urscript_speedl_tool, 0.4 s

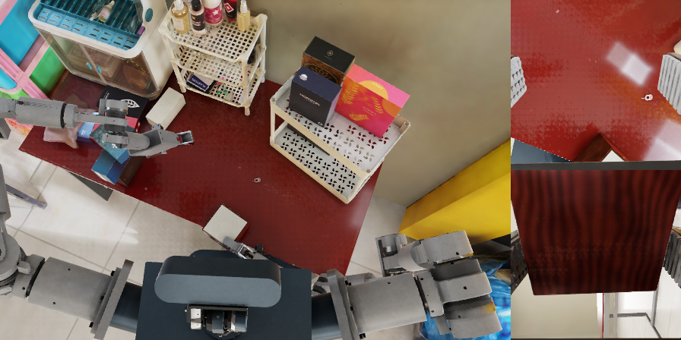R -90 1304 212, -84 7 53, 6 100 -3, 79. L -226 1114 466, 25 91 33, 92 -33 20, 81. Camera 1334, 0 94 33, 100 0 0

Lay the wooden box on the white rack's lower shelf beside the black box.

speedl(in_tool([-0.001, -0.001, 0.009, 0.00, 0.00, 0.00]), a=5) # right
rq_move(0) # right
speedl(in_tool([0.000, 0.000, 0.000, 0.00, 0.00, 0.00]), a=5) # left
rq_move(0) # left
